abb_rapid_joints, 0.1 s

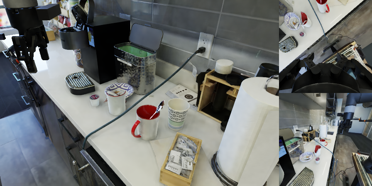R joints -200 -114 107 -84 -90 19, 347 17 319, 0 0 -100, -63 -78 0, 85. Camera 227 -560 545, 56 63 -53, 75 -66 1
MoveAbsJ [-200.2,-113.8,107.1,-83.6,-89.8,18.6], vmax, fine, tool0;
g_MoveTo 84.9;

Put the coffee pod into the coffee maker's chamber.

MoveAbsJ [-190.0,-106.7,111.9,-99.7,-90.8,20.4], vmax, fine, tool0;
